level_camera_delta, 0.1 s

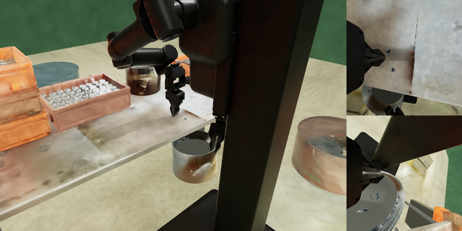R 188 729 972, -27 71 -65, -92 0 39, 7. L 8 634 1155, -1 100 2, 73 2 -68, 0. Camera 669, 0 49 87, 100 0 0

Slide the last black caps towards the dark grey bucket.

R500500500500500500493 L479492548501500501500
